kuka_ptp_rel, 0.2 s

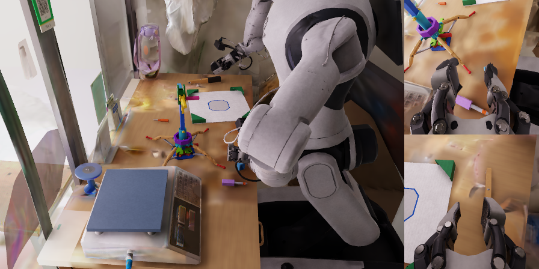R joints 24 -19 -109 -72 1 -24 -61, 299 -584 82, 80 26 -54, 29 -96 -3, 36. L joints 18 -35 54 -119 54 35 22, 195 80 99, 41 -81 -42, -91 -36 -21, 40. Camera 245 1013 825, 6 -81 -58, -100 -7 0

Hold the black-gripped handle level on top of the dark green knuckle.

R: PTP_REL {A1 -4.26, A2 1.78, A3 4.42, A4 3.54, A5 0.93, A6 -0.70, A7 1.31}
R: GRIP(37.1)
L: PTP_REL {A1 1.86, A2 -0.37, A3 -0.78, A4 -0.19, A5 -2.85, A6 -0.15, A7 -0.15}
L: GRIP(40.5)
